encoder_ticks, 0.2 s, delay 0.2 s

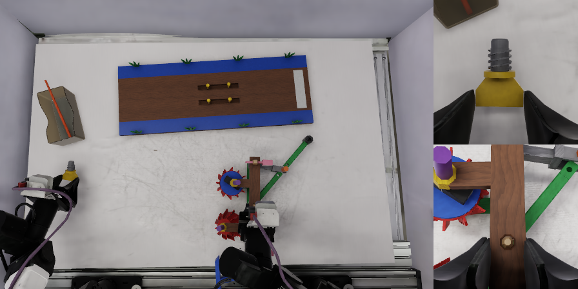R joints 60 76 47 -29 48 45, 241 -110 121, 83 -6 -55, -3 -100 7, 28. L joints 34 77 24 20 37 23, 316 409 63, 89 -13 -44, -15 -99 -2, 39. Camera 310 -6 841, 13 -1 -99, 0 -100 1
2727,2908,2583,1713,2599,2558,28,2437,2930,2321,2280,2468,2306,39

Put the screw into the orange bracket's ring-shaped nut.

2724,2884,2650,1670,2613,2555,0,2447,2884,2351,2184,2478,2309,0
